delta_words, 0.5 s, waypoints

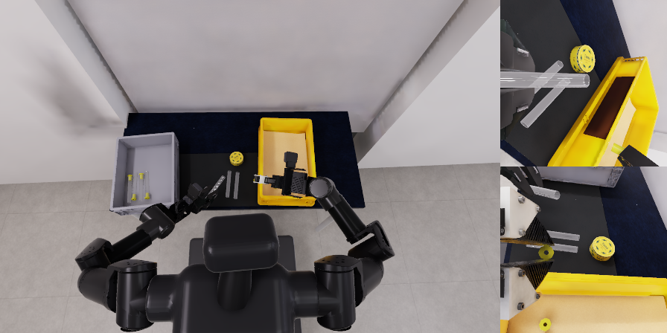R 50 1216 458, -46 80 38, 88 47 7, 23. L -162 1270 423, 53 55 64, 76 3 -65, 19. Camera 1385, 1 92 39, 100 -1 0

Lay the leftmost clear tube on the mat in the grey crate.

R left 125 up 25 near 4 ccw 1 tipleft 24 close 14 L left 14 up 5 near 22 tipaway 13 cw 20 tipright 4 close 13
